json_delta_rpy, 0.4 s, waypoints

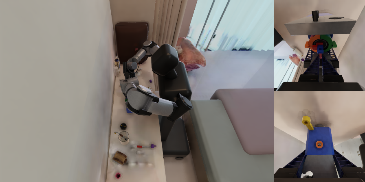R 291 -50 81, -2 70 -71, -100 -2 0, 76. L 291 -55 132, 1 -29 -96, 100 2 0, 11. Camera 231 654 1118, 1 -61 -79, -100 -1 0

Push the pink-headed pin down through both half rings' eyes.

{"right": {"position": {"x": -0.3, "y": -11.6, "z": 12.0}, "grip": 0.96}, "left": {"position": {"x": -0.3, "y": -0.1, "z": -0.6}, "rotation": {"roll": 0.4, "pitch": 0.3, "yaw": -0.1}, "grip": 0.25}}
